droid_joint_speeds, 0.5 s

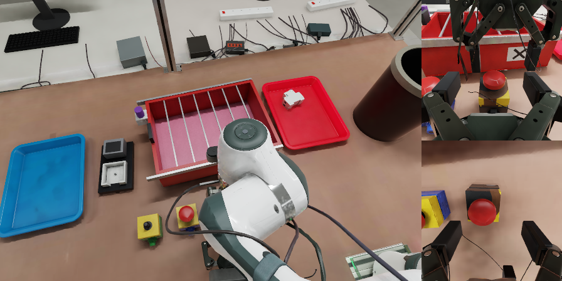R joints -48 -43 99 -128 52 120 24, 292 -104 121, -4 -1 -100, -7 -100 2, 82. L joints -93 32 4 -115 86 111 -148, 242 -75 145, 95 -13 -29, -13 -99 2, 83. Camera 143 -7 790, 47 -10 -88, -22 -98 -1

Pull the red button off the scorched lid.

[-0.02, -0.03, 0.03, 0.01, 0.02, 0.00, 0.00, 0.00, -0.05, 0.23, -0.01, 0.15, 0.02, -0.08, -0.10, 0.00]
